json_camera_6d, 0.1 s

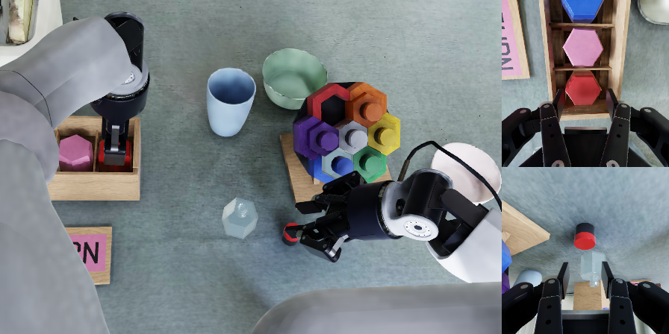R 70 77 898, -68 14 72, -40 75 -52, 40. L -198 -39 897, -23 45 86, -6 -89 45, 57. Camera 845, 13 -54 -83
{"right": {"position": [0.070, 0.077, 0.898], "rotation": [0.617, 0.642, 0.455, -0.399, 0.754, -0.522], "gripper": 0.040}, "left": {"position": [-0.198, -0.039, 0.897], "rotation": [-0.972, -0.050, -0.231, -0.060, -0.892, 0.447], "gripper": 0.057}}

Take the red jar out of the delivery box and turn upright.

{"right": {"position": [0.070, 0.077, 0.898], "rotation": [0.617, 0.642, 0.455, -0.399, 0.754, -0.522], "gripper": 0.041}, "left": {"position": [-0.200, -0.035, 0.902], "rotation": [-0.971, -0.054, -0.235, -0.059, -0.892, 0.449], "gripper": 0.055}}
